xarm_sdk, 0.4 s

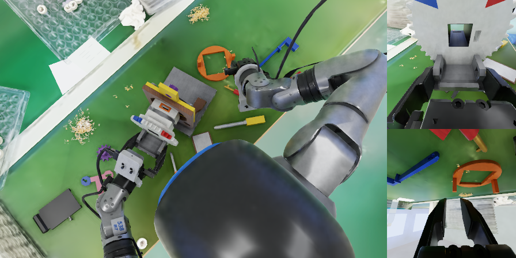R 230 -277 69, 57 -40 -72, 55 83 -3, 22. L 233 14 60, 27 -92 -28, -96 -28 0, 65. Camera 91 14 765, 14 -13 -98, -69 -72 0
right.set_servo_cartesian([229.6, -277.1, 69.5, -177.5, 44.3, 148.2])
right.set_gripper_position(230)
left.set_servo_cartesian([233.4, 13.7, 59.9, -179.8, -73.9, -73.8])
left.set_gripper_position(674)

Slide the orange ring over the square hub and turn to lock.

right.set_servo_cartesian([232.6, -278.1, 70.0, -177.5, 44.8, 147.7])
right.set_gripper_position(219)
left.set_servo_cartesian([233.6, 13.4, 60.0, -179.9, -74.1, -73.8])
left.set_gripper_position(252)
